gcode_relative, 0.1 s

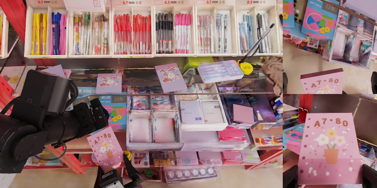R 149 79 167, 94 34 -10, 35 -90 26, 74. L 232 136 268, 51 -24 -82, 21 -89 40, 97. Camera 5 8 712, 57 -2 -82, -2 -100 1

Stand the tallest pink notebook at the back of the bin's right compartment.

T1 G91 G1 X6.7 Y3.0 Z-4.0 A-0.4 B-0.8 C-0.3 S67.0
T2 G91 G1 X-0.1 Y-3.3 Z-5.1 A1.8 B-0.2 C-0.1 S98.2
